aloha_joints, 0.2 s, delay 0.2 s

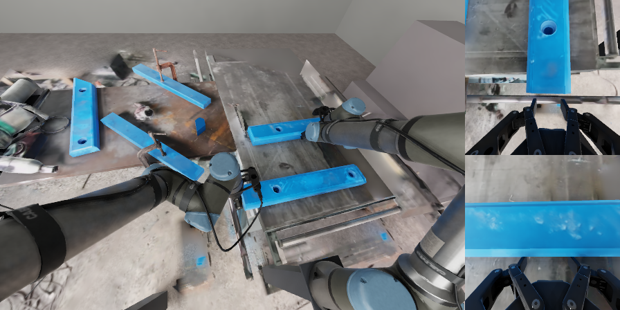R joints -99 -123 -104 -28 94 -12, 640 -596 16, 29 2 -96, 6 -100 0, 88. L joints -127 -113 -113 -34 80 49, 355 -118 42, 1 -26 -97, -100 -5 0, 55. Camera 151 8 705, 52 -18 -84, -19 -98 9
[-2.214, -1.978, -1.975, -0.598, 1.395, 0.862, 0.63, -1.732, -2.151, -1.812, -0.494, 1.640, -0.216, 1.00]

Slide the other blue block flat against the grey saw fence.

[-2.227, -2.017, -1.966, -0.567, 1.397, 0.850, 0.63, -1.725, -2.188, -1.757, -0.490, 1.639, -0.199, 1.00]
